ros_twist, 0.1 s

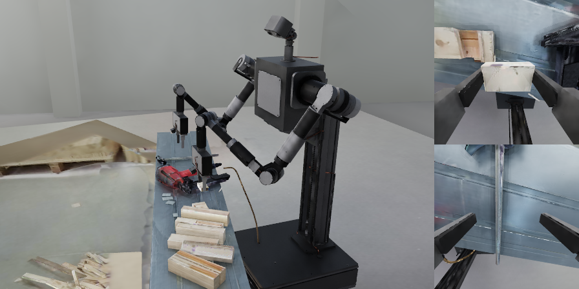R 403 -416 93, 3 1 -100, 0 -100 -1, 82. L 451 108 81, 0 1 -100, -1 -100 -1, 54. Camera 955 1676 872, -32 -88 -34, -94 34 0

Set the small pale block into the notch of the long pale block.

right_twist: {linear: {x: 0.000, y: 0.000, z: 0.000}, angular: {x: 0.00, y: 0.00, z: 0.00}}
right_gripper: {position: 0.081}
left_twist: {linear: {x: 0.028, y: 0.049, z: 0.006}, angular: {x: 0.00, y: -0.01, z: 1.67}}
left_gripper: {position: 0.043}
